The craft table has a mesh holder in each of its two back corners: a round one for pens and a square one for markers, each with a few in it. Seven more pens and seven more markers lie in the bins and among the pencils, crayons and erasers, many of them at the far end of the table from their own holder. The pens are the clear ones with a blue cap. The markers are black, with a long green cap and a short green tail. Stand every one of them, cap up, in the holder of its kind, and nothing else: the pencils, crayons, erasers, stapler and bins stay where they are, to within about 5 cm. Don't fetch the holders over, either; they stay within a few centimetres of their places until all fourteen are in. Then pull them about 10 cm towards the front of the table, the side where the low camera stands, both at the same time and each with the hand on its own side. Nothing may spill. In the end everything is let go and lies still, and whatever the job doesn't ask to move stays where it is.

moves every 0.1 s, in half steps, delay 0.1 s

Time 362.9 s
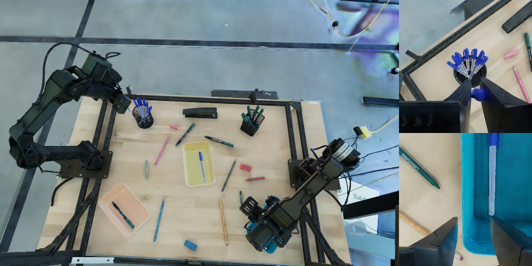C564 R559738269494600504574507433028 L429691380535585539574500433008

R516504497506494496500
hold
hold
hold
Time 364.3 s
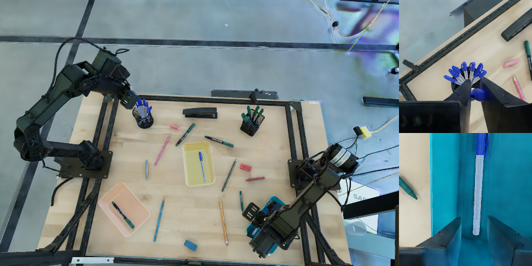C564 R562747267497600506578506438021 L436692385535585539574500433008

R502530500 L515522513
R500530498 L512526509
R500530500 L506530508
R500530500 L504530506
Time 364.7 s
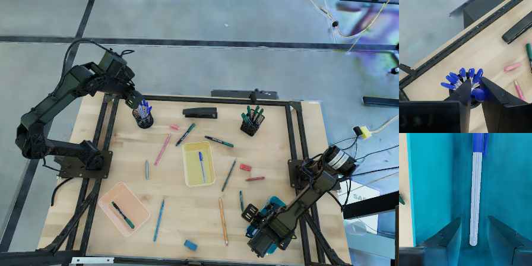C564 R562753267498600505578505438021 L439696387535585539574500433008

R502524502 L502530502
R500522502 L500530500
R500518500 L500530498
R502516500 L502530498
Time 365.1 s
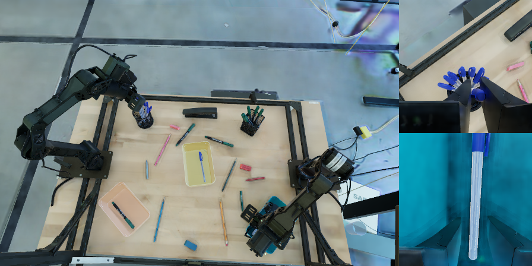C564 R563758267498600505578505437021 L439702388535585538574500433008

R502510500 L504530496504500502494
R502504502 L504530494
R502504502502498498480 L504528494506500504494
R502502502500498498480 L504528494506500504494
